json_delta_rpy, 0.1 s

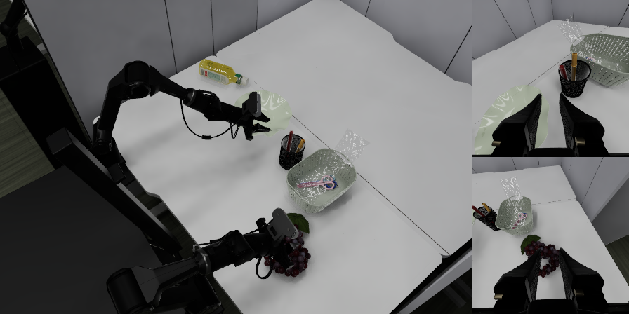R 264 -329 219, 76 -6 -65, -10 -100 -2, 31. L 490 68 139, 75 -38 -54, -56 -80 -21, 32. Camera -105 -611 1259, 32 46 -83, 82 -57 0

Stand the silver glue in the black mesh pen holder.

{"right": {"grip": 0.32}, "left": {"position": {"x": -2.8, "y": 13.1, "z": -2.8}, "rotation": {"roll": 2.7, "pitch": 1.9, "yaw": -0.3}}}
